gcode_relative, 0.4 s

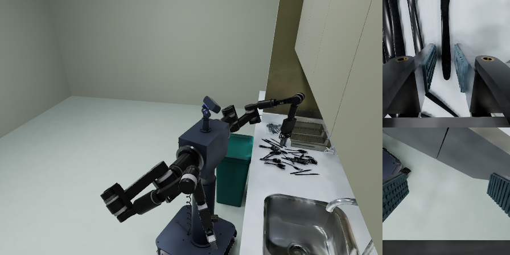R 344 -493 63, 27 2 -96, 63 -76 16, 84. L 414 550 18, -8 2 -100, 45 89 -2, 22. Base. Head 47 35. Camera 634 -1165 1005, -44 76 -47, 86 50 0

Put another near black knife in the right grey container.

T2 G91 G1 X0.7 Y0.8 Z-1.4 A0.1 B-0.2 C0.1 S8.1
